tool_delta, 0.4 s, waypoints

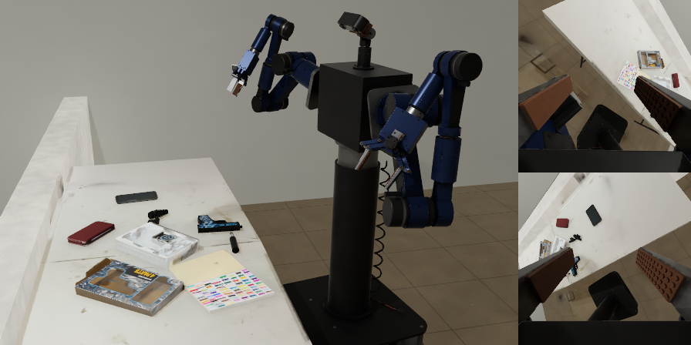R -111 469 2222, -49 83 -28, 20 41 89, 75. L 272 477 1259, -53 82 -22, -76 -35 55, 75. Base. Head -8 55. Camera 853, 0 34 94, 100 0 0

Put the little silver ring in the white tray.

R500500500500500500500 L500500500500500500500 B520500500 E500499
